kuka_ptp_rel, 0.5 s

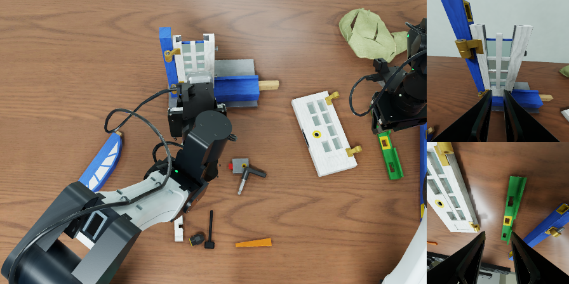R joints -10 124 96 -70 -2 -21, 371 -314 69, -13 6 -99, 18 -98 -8, 40. L joints -38 101 42 37 -39 -15, 415 70 149, 95 7 -29, 7 -100 0, 17. Camera 34 36 901, 34 0 -94, 0 -100 0

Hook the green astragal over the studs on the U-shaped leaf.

R: PTP_REL {A1 -0.32, A2 1.01, A3 0.94, A4 -0.96, A5 2.05, A6 1.02}
R: GRIP(40.8)
L: GRIP(15.6)
